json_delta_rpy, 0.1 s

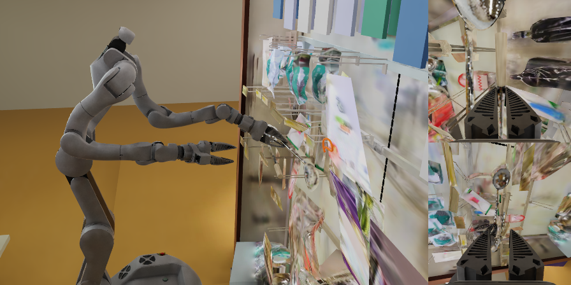R 451 -177 143, 95 24 -19, -18 -6 -98, 55. L 750 -26 117, 85 -26 -46, 48 -1 88, 21. Base. Camera 43 -1823 816, 18 92 -34, 98 -20 0

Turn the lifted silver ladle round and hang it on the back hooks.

{"right": {"position": {"x": 10.2, "y": 0.0, "z": 2.6}, "rotation": {"roll": 0.1, "pitch": 0.5, "yaw": -0.3}, "grip": 0.47}, "left": {"position": {"x": -15.6, "y": -0.2, "z": 5.2}, "rotation": {"roll": -0.2, "pitch": -2.2, "yaw": -0.3}, "grip": 0.00}}
